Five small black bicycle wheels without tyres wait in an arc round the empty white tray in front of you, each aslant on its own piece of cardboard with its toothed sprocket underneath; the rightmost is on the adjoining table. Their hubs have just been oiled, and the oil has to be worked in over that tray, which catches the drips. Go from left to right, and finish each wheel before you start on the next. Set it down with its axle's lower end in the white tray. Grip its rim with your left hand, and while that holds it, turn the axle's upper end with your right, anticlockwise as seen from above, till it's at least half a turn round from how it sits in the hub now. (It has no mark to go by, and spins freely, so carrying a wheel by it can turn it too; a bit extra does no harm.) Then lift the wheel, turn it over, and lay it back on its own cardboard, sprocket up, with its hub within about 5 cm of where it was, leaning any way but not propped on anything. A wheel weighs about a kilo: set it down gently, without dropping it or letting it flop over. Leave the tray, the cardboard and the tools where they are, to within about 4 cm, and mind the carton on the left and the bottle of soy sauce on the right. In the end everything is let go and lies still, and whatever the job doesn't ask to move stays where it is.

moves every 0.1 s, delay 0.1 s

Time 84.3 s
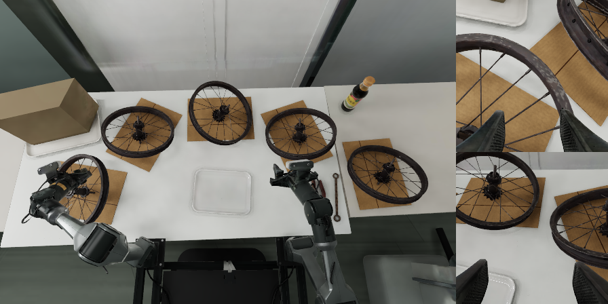C570 R558722320478561576598514516067 L366748322498577564593478529043

L520493536496506506500
L520494536496506506500
L520498536496506505500
L520500537496505505500
L520501537497505506500
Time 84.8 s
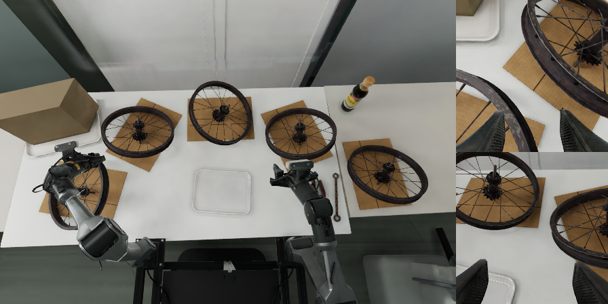C570 R558722320478561576598514516067 L377746338499582558598488518043

L520501537497505506500
L521501536498505506500
L522500536498505506500
L523501536498505507500
L523501536498505507500
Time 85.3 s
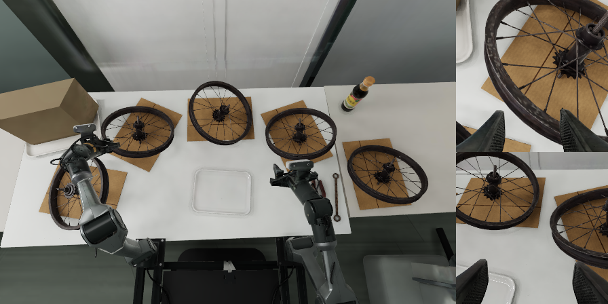C570 R558722320478561576598514516067 L388747353499585553600496509043

L523502535499505507500
L524503535499505507500
L526503535499505507500
L525503533499504507500
L516502523499502505500
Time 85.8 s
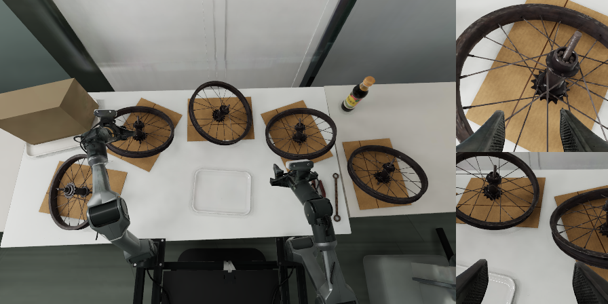C570 R558722320478561576598514516067 L400749367495586551600506500043

L514502518499502505500
L513502516499502505500
L513502515499502504500
L512503513499502504500
L509502511499501503500
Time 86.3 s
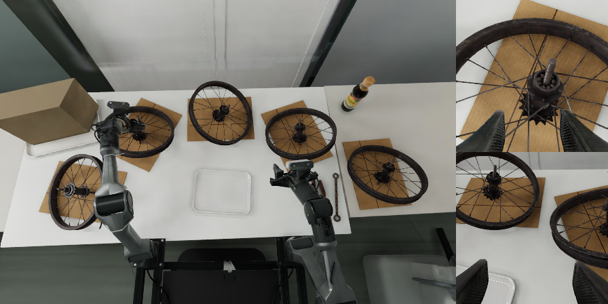C570 R558722320478561576598514516067 L407750375492586550599512495043

L506502509
L504501507500500502500
L504501507
L505501507500501502500
L506501507
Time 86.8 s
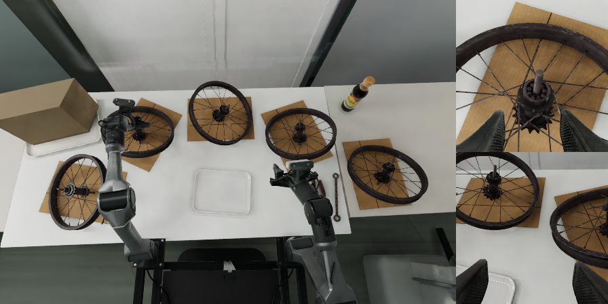C570 R558722320478561576598514516067 L410751377490586549599514494043

L505501507500501502500
L503500505
L500500503
L499500502
L499500502
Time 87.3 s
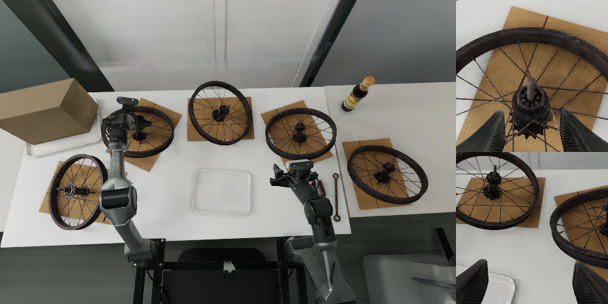C570 R558722320478561576598514516067 L412751379490586550598516492043

L499499502
L499499502
hold
hold
hold
hold
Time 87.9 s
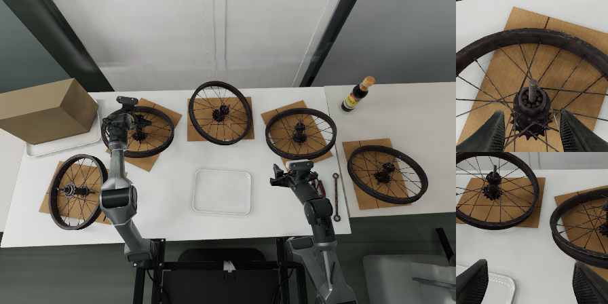C570 R558722320478561576598514516067 L411751380489586550598517493043

L499508504
L498516509
L498524514
L497527518
L498523517
L498517515
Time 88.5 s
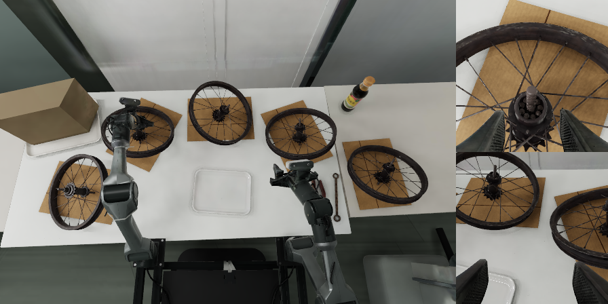C570 R558722320478561576598514516067 L411759382489587547598516492043

L499511513
L499508513
L499504510502500501460
L499500507502500501460
L500498504502500501473
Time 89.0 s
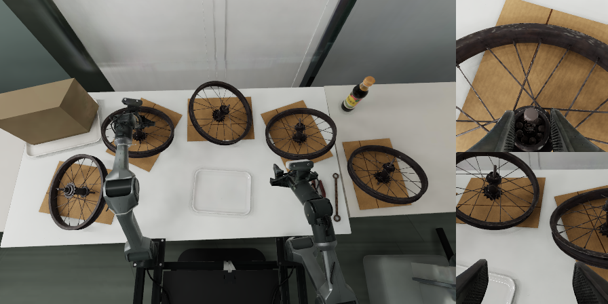C570 R558722320478561576598514516067 L410766386489587547598517492018

L501497503502500500492
L501497503502500500492
L501497503502501500492
L500490505504501500492
L500483507506501501492
L499476508508501501492
L499470509509501502492
L499462509510501502492
L499454510510501502492
L500447509510501501492
L500439508510501502492
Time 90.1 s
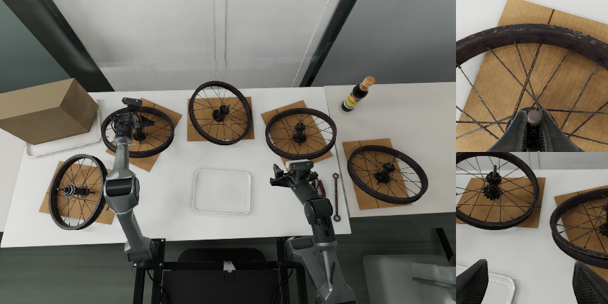C570 R558722320478561576598514516067 L410766386489588546598517493009

L500441508511501502492
L500444509513501502492
L499448511514501502492
L498450511514501502492
L498450510514501502492
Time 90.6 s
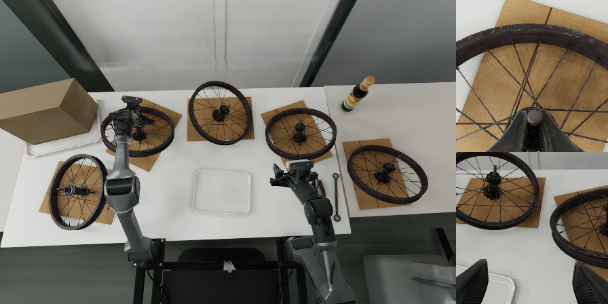C570 R558722320478561576598514516067 L410764386489589544598516492009

L498450510514501502492
L499453510513501502492
L499461509511501502492
L499475506508501501492
L499491503503501501492
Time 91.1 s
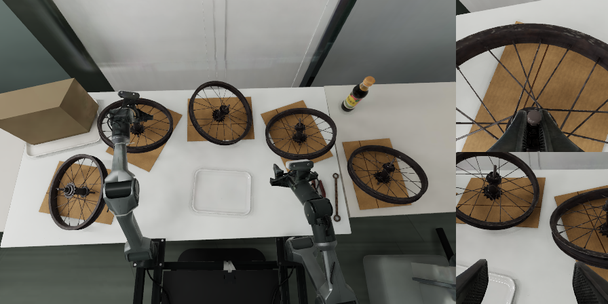C570 R558722320478561576598514516067 L411752389488584553598518494009

L499503501
L499507499
L499507499
L499506499
L499505499
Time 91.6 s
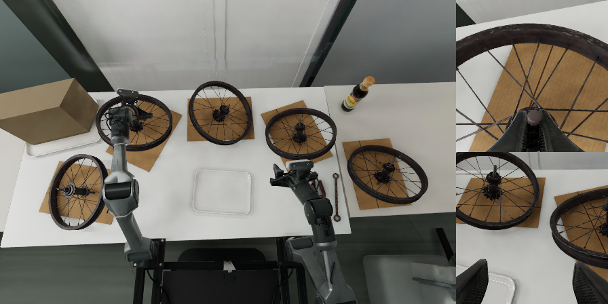C570 R558722320478561576598514516067 L411750389488582555598519493009

L499504499
L499502499
hold
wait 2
L503497493
L507494486500500502492
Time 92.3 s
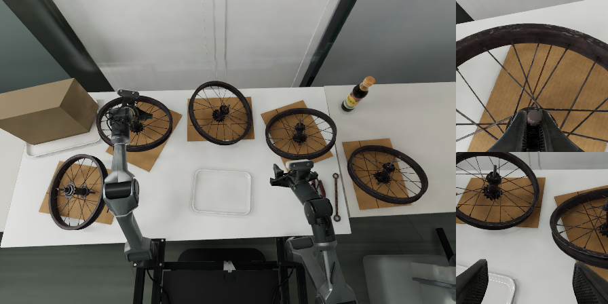C570 R558722320478561576598514516067 L411751389488583554598519493009

L514489476500501503492
L520481470502502505492
L521478474503502504492
L523478474504502504492
L523480472504502504492
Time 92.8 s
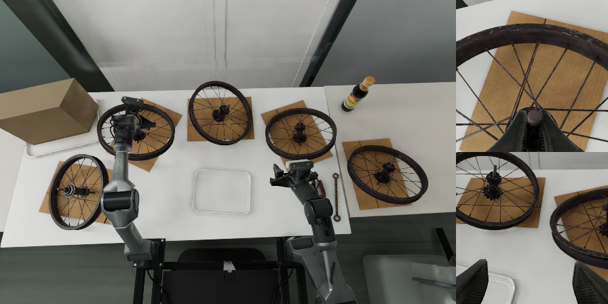C570 R558722320478561576598514516067 L416748378486584552597523490009

L522483468503503505492
L522485466503503505492
L522486466503503505492
L522486466504503505492
L515489479503502504492
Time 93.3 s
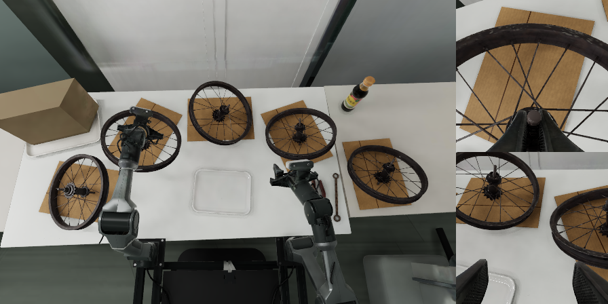C570 R558722320478561576598514516067 L426742363483582554595528487009

L515491480503503504492
L518492476503504504492
L520492469503505505492
L515495478502503504492
L517495479503504503492
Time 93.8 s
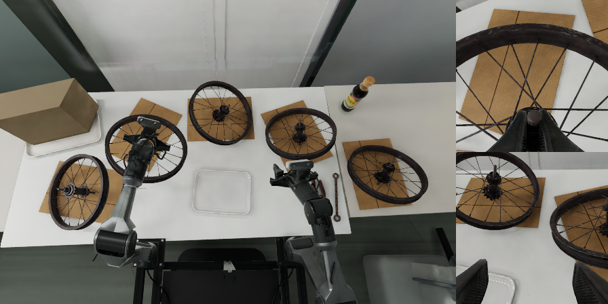C570 R558722320478561576598514516067 L433737353483580558594531484009

L520496476503505504492
L523496470503506505492
L517497480502504504492
L518498481502504503492
L522499479503505503492
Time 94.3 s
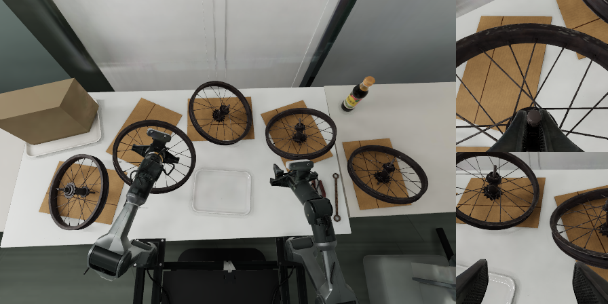C570 R558722320478561576598514516067 L444734342487577563592532479009

L525499474503507505492
L518500482502505504492
L520501484502505504492
L524501484503507504492
L529501481503508504492
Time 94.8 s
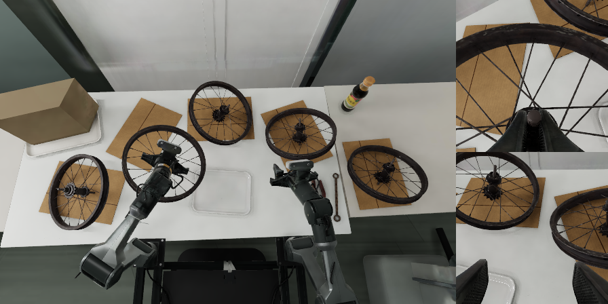C570 R558722320478561576598514516067 L455732333493574567591533473009

L521501487503506504492
L523502489503506504492
L527504490503506504492
L532504489504508504492
L524504493503505504492
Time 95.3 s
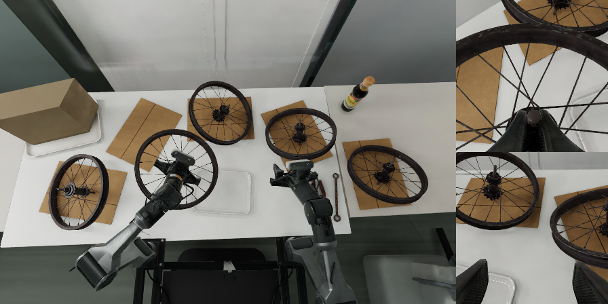C570 R558722320478561576598514516067 L468732326502571570588532464009

L526508497503505505492
L531512500503506506492
L537513501504507506492
L529510503504506505492
L531509504504505504492
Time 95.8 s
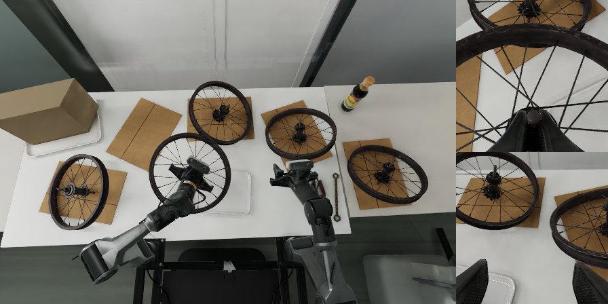C570 R558722320478561576598514516067 L481734322509570570584532457009

L535510505504506504492
L539514505504506505492
L530511505504505505492
L530512503504505505492
L532514502504505506492
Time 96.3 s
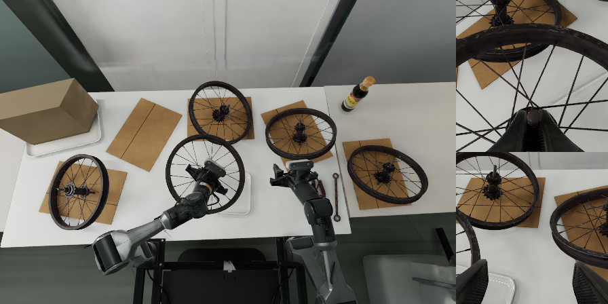C570 R558722320478561576598514516067 L495739322515570570581532451009

L537516502504505507492
L528513502503504506492
L528513499503504506492
L530513496504503506492
L532514494504503507492
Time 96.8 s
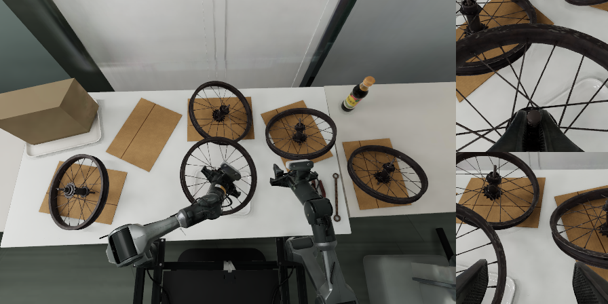C570 R558722320478561576598514516067 L508744321518570569578533446009

L523512496504502507492
L517510496504501507492
L511508496504500508492
L509506497505499508492
L506505498505499508492
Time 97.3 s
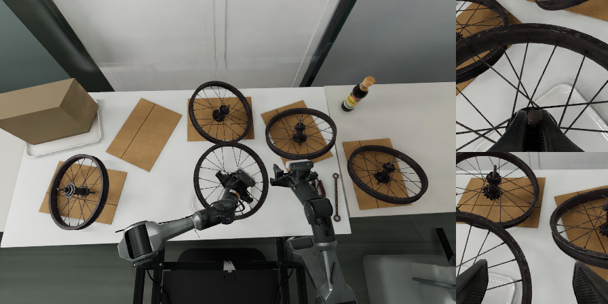C570 R558722320478561576598514516067 L520748316521571567575533442009

L505504499505499508492
L502504500505499507492
L500503501505498507492
L499503501505498508492
L498503501505498508492
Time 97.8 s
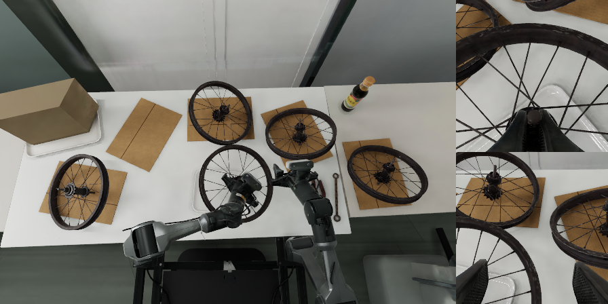C570 R558722320478561576598514516067 L525750314521571567574534441009

L498502500505499508492
L496502502505498507492
L494502504505498507492
L492502505505498507492
L492502506505498507492
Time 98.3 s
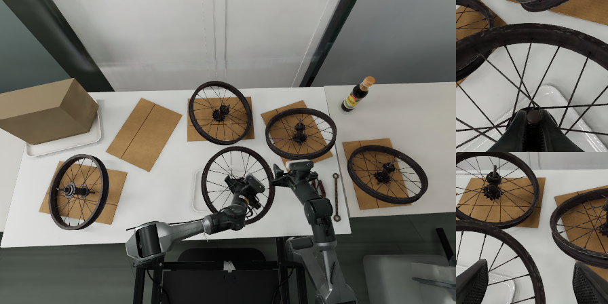C570 R558722320478561576598514516067 L527750312521571567573534441009

L492501506505498507492
L491501506505498507492
L493501505504498506492
L494500504503499504492
L497500502502499502492
hold
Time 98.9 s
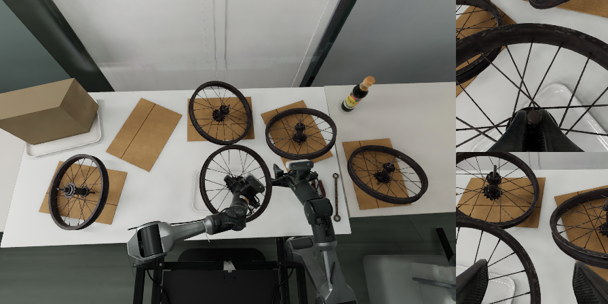C570 R558722320478561576598514516067 L525750313516570570572540443009

hold
hold
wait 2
L499512500
L499523500
L499521500
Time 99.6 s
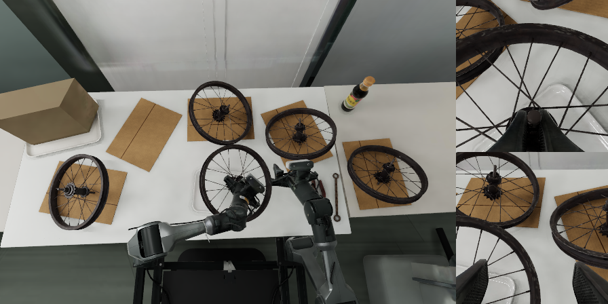C570 R558722320478561576598514516067 L525751314516569571572541444009

L501523500
L503521499
L503519500
L502516500
L501514500
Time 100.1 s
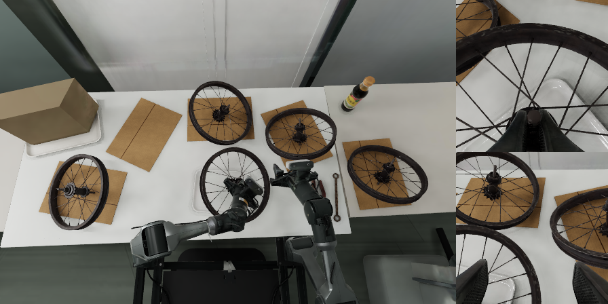C570 R558722320478561576598514516067 L525760313516569571572541444009

L499513500
L499512500
L499512500
L498509500
L498509499
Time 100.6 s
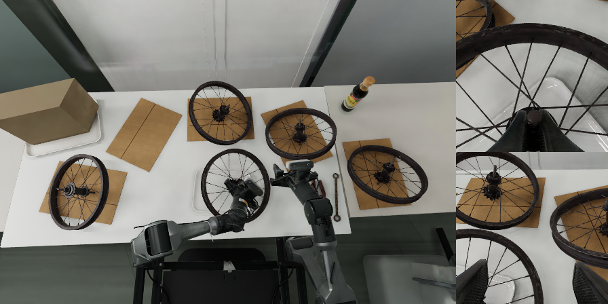C570 R558722320478561576598514516067 L526764314516569571572541444009

L498510498498500501492
L498508498
L498506498
L497505499
L496504499
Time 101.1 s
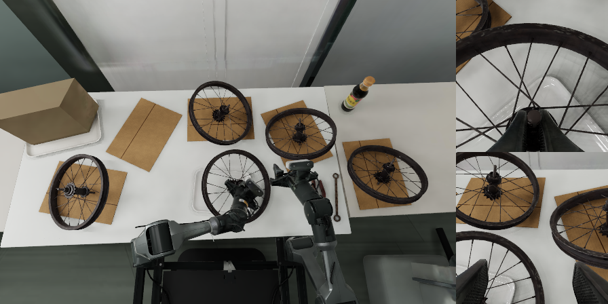C570 R558722320478561576598514516067 L526765313517569570572540443009

L496504499
L497504499
L497504499
L497503499
L498503499
L498503499
L498502499
L498502499
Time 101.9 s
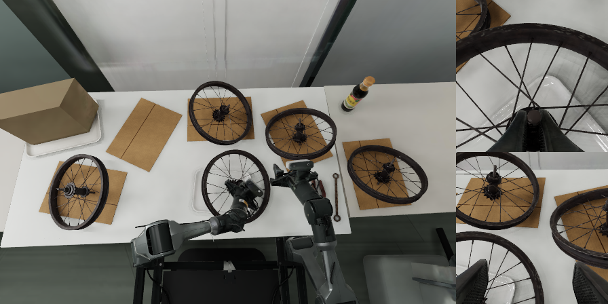C570 R558722320478561576598514516067 L526766313517569570571541443009

L498502499
L498502499
L498502499
L498502500
L498502500
L498502500
L499502499
hold
R500502500498502502500 L499501500500500500536
R500504500496504504500 L499501500500499500536
R499508499493507508500 L497496493500499501525
R498511498490510510500 L495496485499500502506
R496513497488511512478 L489487480498500499500
R496513497487512512478 L483481478496500495500
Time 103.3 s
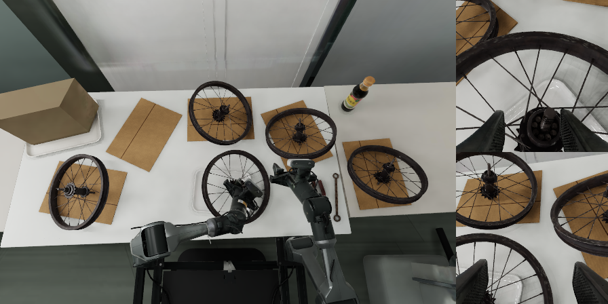C570 R558725321479565574597524506061 L525759312518567572572541444044

R497508498490509509490 L484489483496499496500
R496508497490510510500 L479495494495499491518
R495509497488511511500 L473499503494499485518
R493511496486514513500 L470500507493499480508
R493512496486515513500 L472499509493499477500
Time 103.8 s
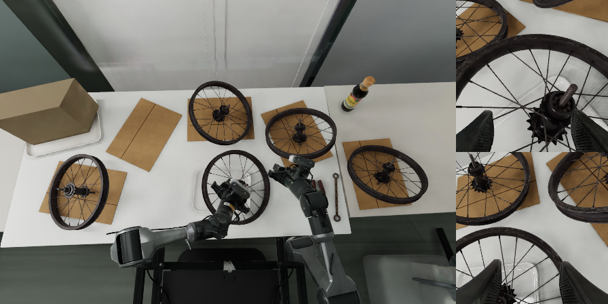C570 R557730320480573566591538486045 L515749309527566571578528445061

R492512495486515513500 L474500508493499477500
R492512495486515513500 L475501506492499477500
R491511495486515512500 L476502504492499477500
R489511495485515513500 L477502503492499478500
R488511494485516513500 L477504501491499478500
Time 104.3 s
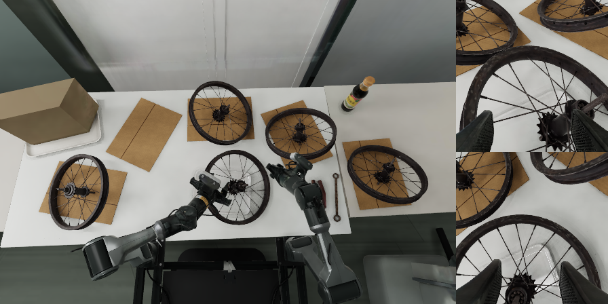C570 R554736319480582554577547458045 L501745313544558569585497448061

R487510494485516513500 L477505499491499477500
R485510493485516513500 L478507497490499477500
R485510493485516513500 L479510495488500477500
R484510492485516513500 L481514492487501477500
R483509492485516513500 L483516489485501478500
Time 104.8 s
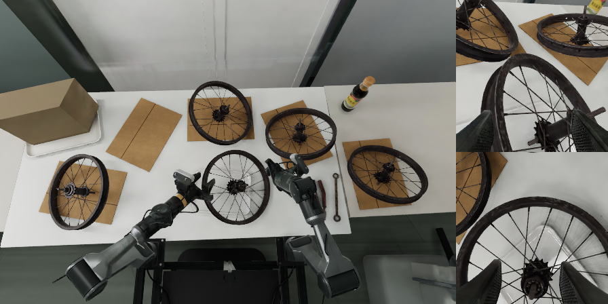C570 R550742318477588542556547432045 L488744315558547567582465454061

R483509492485517512500 L485519486484501478500
R482509491484517512500 L487521485482501478500
R482508491484517512500 L488523483482502479500
R482508491484517512500 L489522482481502479500
R481507491484517512500 L490522480480502480500
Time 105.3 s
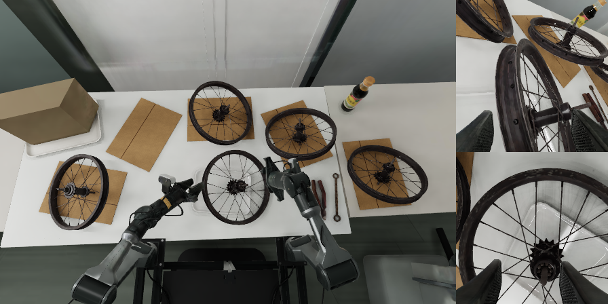C570 R544746315473591531530539413045 L479750311569539561568436465061

R481507491484517512500 L490523479479501480500
R481507491484517511500 L491521479479501481500
R481506491484516511500 L493518480480501482500
R486503492489511507500 L498512485486501487500
R486502492489510507500 L500508489489502490500
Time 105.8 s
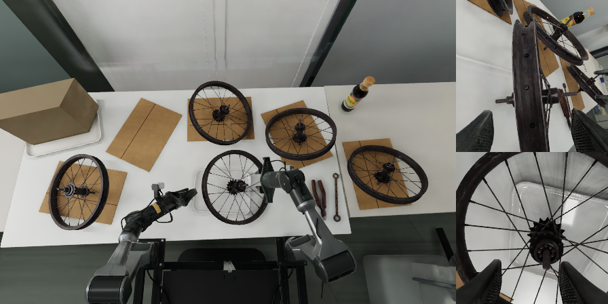C570 R538750313466592521503523403045 L474755305576534555552417480061

R486502492489510507500 L500507492491501491500
R486503492489510507500 L500507492491501492500
R487502492489509506500 L502506493493501493500
R488502492490508505500 L503504494494501495500
R488502492490508505500 L503504495495501495500
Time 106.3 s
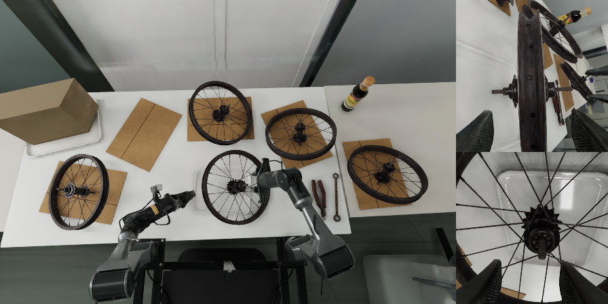C570 R534752312462591515487511401045 L473757303579533552547413485061

R490501493492506504500 L503504496495500496500
R491500493493505504500 L503504496495500496500
R491500493494504504500 L502502497496500496500
R493500494495503503500 L501500499497500497500
R495500494496501502500
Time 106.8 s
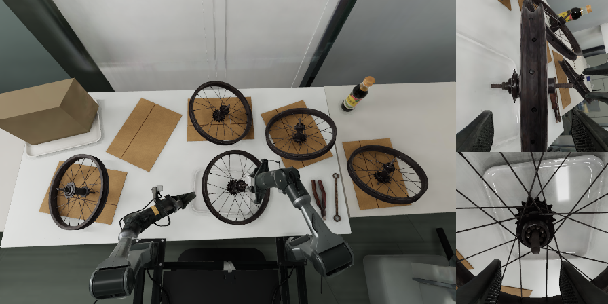C570 R532753311459590512479504402045 L473758302580533551545412487061

R496501494496500501500
R497500494497499500500
R497500494497499500500
R497500495
R498500496
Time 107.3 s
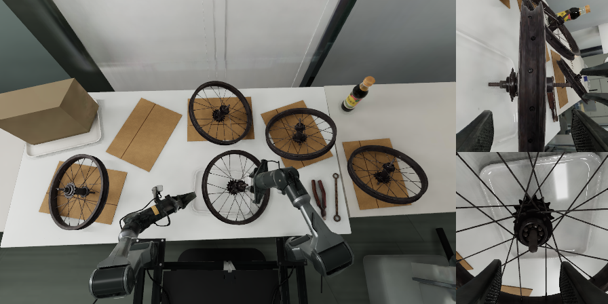C570 R531753310458590511477502403045 L474758301580532550543411489061

R499499497
R499499498
hold
hold
hold
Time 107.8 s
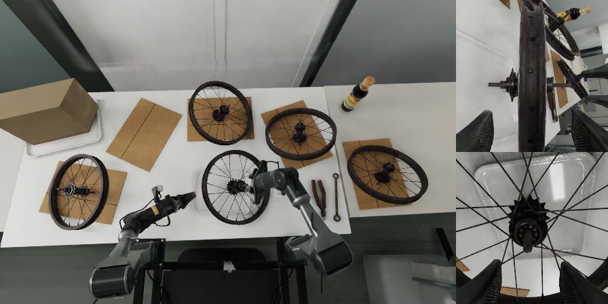C570 R530753309458590509478500402045 L473758301580532550543410489061

hold
R498509502500502501500 L505502500
R495519504500503501500 L509503500501499501500
R492531505499504501500 L518507505
R490535507500504501500 L520512510501499502500
R492528506 L516512510
R494520505 L514510511
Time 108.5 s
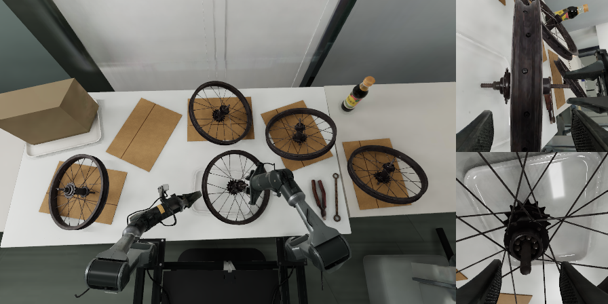C570 R527761310457590509474497403045 L479760303581532550542410489061

R496515504 L514507511
R497513503 L514506510
R498512503 L512506509
R500510502 L509505506
R501507501 L507505505
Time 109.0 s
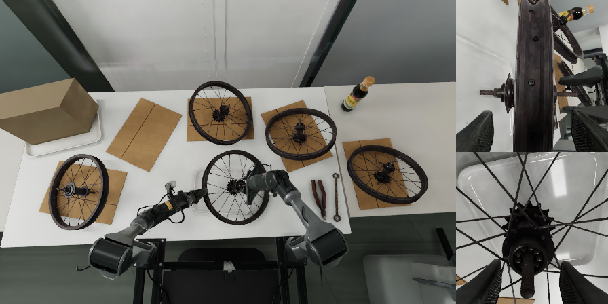C570 R525765311457590510473498404045 L485763306580532550542410490061

R502506501 L507504504
R502505500 L508504504
R502505500 L508504504
R502505500 L507504504
R501503500501500500460 L505503502501501502460
